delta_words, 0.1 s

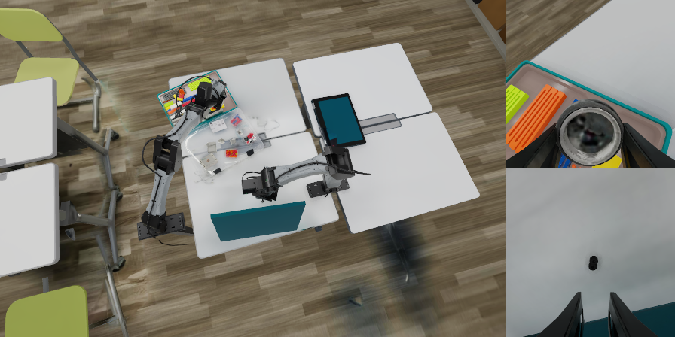R 70 1085 203, -1 99 -10, 97 -1 -22, 23. L -147 1069 722, 35 57 74, 85 14 -51, 50. Camera 1160, 2 96 29, 100 -2 0

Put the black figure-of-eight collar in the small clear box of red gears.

R right 3 down 12 near 1 tipright 1 open 6 L left 1 down 18 near 3 tipnear 1 close 4
